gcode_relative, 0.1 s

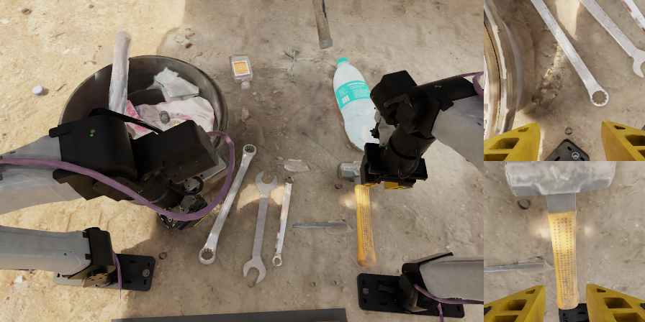R 192 -234 119, -6 1 -100, -4 -100 0, 29. L 102 125 182, 22 -21 -95, -73 -68 -2, 43. Camera -113 12 734, 48 4 -88, 8 -100 -1

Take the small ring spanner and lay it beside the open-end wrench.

T1 G91 G1 X0.4 Y-3.7 Z0.8 A-0.1 B-0.7 C0.4 S29.1
T2 G91 G1 X0.0 Y0.0 Z0.0 A0.0 B0.0 C0.0 S42.9
